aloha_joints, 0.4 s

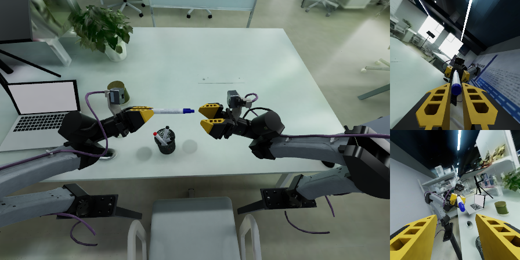R joints 48 86 35 74 -32 35, 200 -43 324, 12 94 33, 93 1 -36, 61. L joints -36 68 28 59 39 -53, 214 116 330, 23 -94 26, -78 -1 63, 15. Camera -84 6 728, 50 -4 -86, -4 -100 3
[-0.630, 1.188, 0.495, 1.033, 0.676, -0.928, 0.16, 0.840, 1.498, 0.617, 1.283, -0.563, 0.615, 0.65]

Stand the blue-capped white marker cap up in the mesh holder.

[-0.633, 1.182, 0.496, 1.041, 0.678, -0.949, 0.00, 0.836, 1.501, 0.615, 1.287, -0.568, 0.617, 0.65]
